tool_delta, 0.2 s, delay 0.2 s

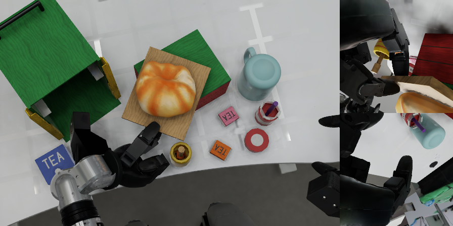R 260 771 133, -56 75 35, 14 -34 93, 62, tips -11 50 131, -10 123 130, -47 46 60. L -21 840 175, 74 -31 60, -24 -95 -19, 8, tips 4 -77 124, 4 -91 131, -43 -44 60. Camera 951, 0 97 24, 100 0 0

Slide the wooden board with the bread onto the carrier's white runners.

R500500500500500500498t500500500i500500500 L491511500498523516492t500500500i500500500
